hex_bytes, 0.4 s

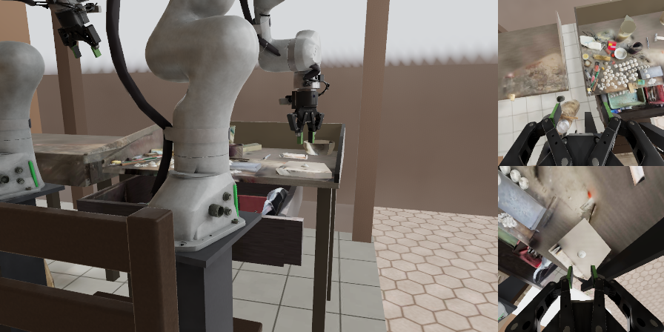R 191 150 1140, 0 100 -1, 88 0 47, 41. L -567 -135 1251, 17 87 46, 92 2 -39, 88. Camera 261, 0 21 98, 100 0 0

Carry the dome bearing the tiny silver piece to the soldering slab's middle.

804804800800800800865800800800800800800000
